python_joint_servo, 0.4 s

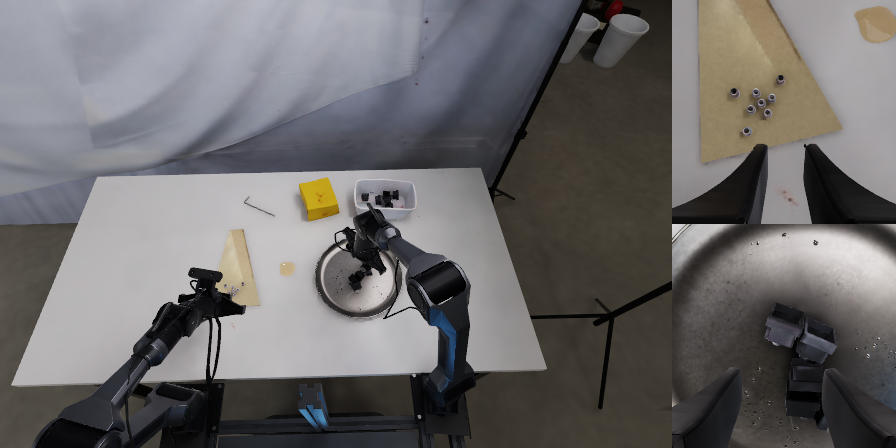R joints 32 114 -78 0 57 80, 355 -144 70, 5 2 -100, -82 -57 -6, 47. L joints -18 64 -27 0 27 -1, 243 231 120, 51 -14 -85, -25 -97 0, 20. Camera -117 -44 1026, 53 -3 -85, -6 -100 0
right.servo_j([0.551, 1.983, -1.369, -0.002, 0.999, 1.404])
right.gripper.move(0.047)
left.servo_j([-0.322, 1.111, -0.473, 0.000, 0.466, -0.014])
left.gripper.move(0.020)

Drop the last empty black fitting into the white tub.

right.servo_j([0.580, 1.970, -1.338, -0.001, 1.027, 1.453])
right.gripper.move(0.048)
left.gripper.move(0.021)
